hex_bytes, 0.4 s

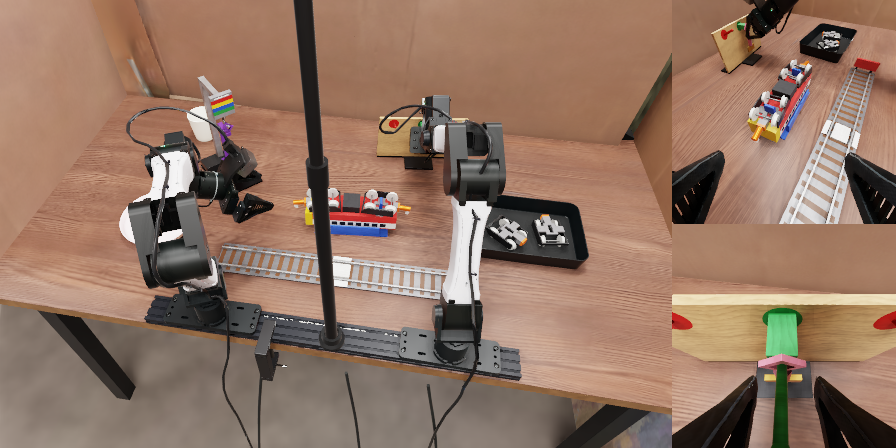R 241 815 1010, 3 64 77, 100 0 -4, 41. L -160 725 727, 83 45 32, 36 1 -93, 89. Camera 919, 0 75 66, 100 0 0

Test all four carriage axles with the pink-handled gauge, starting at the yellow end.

80C8098838008008008DA800800800800800800005
